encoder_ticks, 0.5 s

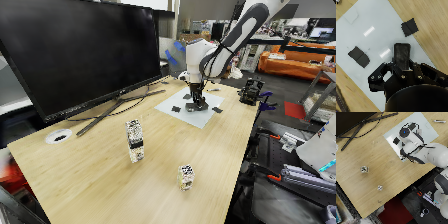R joints -6 25 2 -124 -18 142 -40, 523 -66 25, -15 -18 -97, -76 65 -1, 49. Camera 316 594 424, 44 -71 -56, -83 -55 5
1985,2338,2068,635,1847,3662,1591,49

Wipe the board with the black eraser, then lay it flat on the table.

1971,2147,2041,357,1815,3753,1590,9
